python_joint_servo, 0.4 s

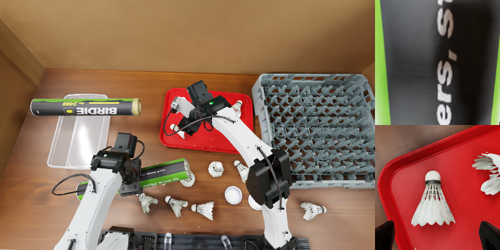R joints 31 130 114 -51 -14 -31, 438 62 118, 20 41 -89, 90 -44 0, 74. L joints -2 75 54 -69 3 -104, 200 228 123, -1 -5 -100, 98 18 -2, 67. Camera 75 54 891, 41 0 -91, 3 -100 1
right.servo_j([0.533, 2.263, 1.989, -0.883, -0.242, -0.540])
right.gripper.move(0.074)
left.servo_j([-0.040, 1.304, 0.935, -1.204, 0.049, -1.811])
left.gripper.move(0.067)

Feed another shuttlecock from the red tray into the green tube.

right.servo_j([0.544, 2.275, 1.938, -0.848, -0.219, -0.517])
left.gripper.move(0.026)
